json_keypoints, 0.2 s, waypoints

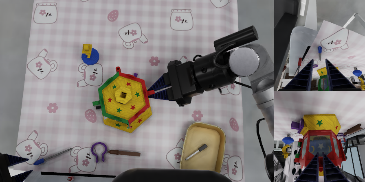R 340 -17 113, -17 75 -64, -97 -22 0, 11. L 132 327 57, 23 -43 -88, 91 41 4, 31. Camera 162 15 968, 21 1 -98, 3 -100 0
{"right": {"points": [360.7, -106.9, 189.9, 355.1, -13.7, 113.0, 325.0, -20.5, 113.0]}, "left": {"points": [105.1, 378.4, 161.9, 155.6, 337.8, 57.7, 108.7, 316.9, 55.8]}}

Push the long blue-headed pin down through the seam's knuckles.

{"right": {"points": [360.1, -106.3, 189.0, 349.1, -14.5, 112.0, 329.6, -18.9, 112.0]}, "left": {"points": [105.9, 378.2, 156.4, 157.2, 338.3, 52.1, 109.2, 317.1, 49.8]}}
